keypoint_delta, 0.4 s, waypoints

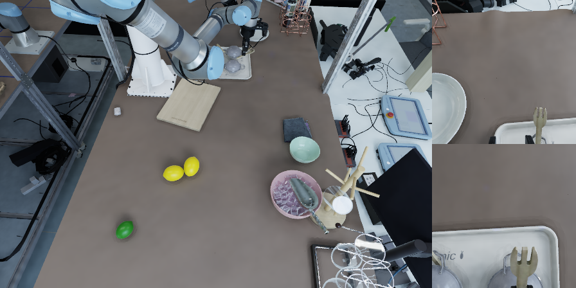R 165 867 1233, -7 100 0, -8 -1 -100, 14. L 163 815 1432, 54 84 -6, -10 0 -100, 32. Camera 1003, 1 82 57, 100 -1 0

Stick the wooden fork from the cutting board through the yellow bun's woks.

R466538504617478475619478501 L500500500501500504500500495
